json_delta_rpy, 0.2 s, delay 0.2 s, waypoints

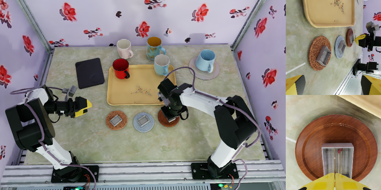R 255 -130 45, 7 4 -100, 45 -89 -1, 0. L 269 262 117, 19 -86 -47, -6 -49 87, 68. Camera -158 16 955, 51 -1 -86, -2 -100 0

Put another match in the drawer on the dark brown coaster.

{"right": {"position": {"x": -0.2, "y": -0.6, "z": -7.4}, "rotation": {"roll": 0.1, "pitch": -0.4, "yaw": -0.4}}, "left": {"position": {"x": -0.6, "y": -0.5, "z": -0.6}, "rotation": {"roll": 0.0, "pitch": 0.0, "yaw": 0.1}}}
